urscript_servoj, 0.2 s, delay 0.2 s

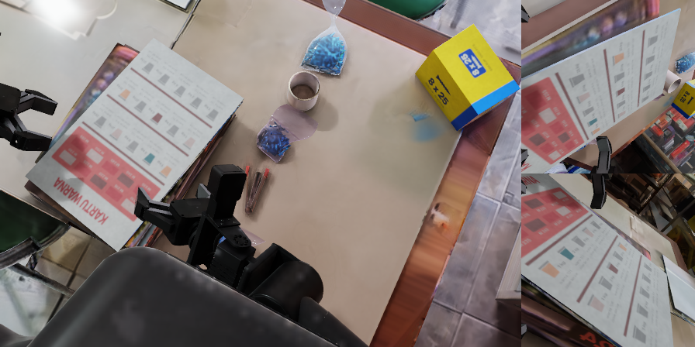R joints -17 -17 78 -99 -69 12 -25, 234 219 100, 32 80 -51, 53 -60 -60, 107. L joints -6 84 -69 -76 81 -14 -61, 236 436 100, 26 -81 -52, -57 -57 60, 107. Camera 158 -4 934, 20 11 -97, 48 -88 0
servoj([-0.3015, -0.2942, 1.3675, -1.7242, -1.1972, 0.2008, -0.4312]) # right
rq_move(0) # right
servoj([-0.1045, 1.4605, -1.1965, -1.3269, 1.4109, -0.2428, -1.0628]) # left
rq_move(0) # left

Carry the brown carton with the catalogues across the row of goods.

servoj([-0.3086, -0.2364, 1.4168, -1.5742, -1.1851, 0.1280, -0.3643]) # right
servoj([-0.1135, 1.3478, -1.1991, -1.2270, 1.3742, -0.2500, -1.0629]) # left
